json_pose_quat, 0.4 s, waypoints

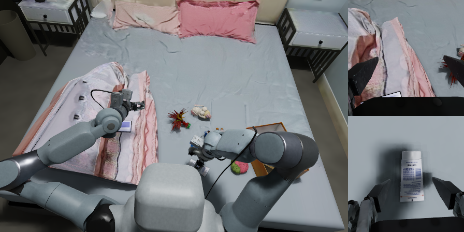R 339 -122 45, 6 12 -99, 90 -44 0, 74. L 551 226 286, 82 -8 -57, -11 -99 -1, 101. Camera -95 -9 1115, 56 3 -83, 8 -100 2
{"right": {"position": [0.339, -0.122, 0.045], "rotation": [0.036, -0.846, -0.529, -0.059], "gripper": 0.074}, "left": {"position": [0.551, 0.226, 0.286], "rotation": [0.022, 0.883, -0.050, 0.465], "gripper": 0.101}}

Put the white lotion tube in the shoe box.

{"right": {"position": [0.342, -0.119, 0.013], "rotation": [0.036, -0.846, -0.529, -0.060]}}
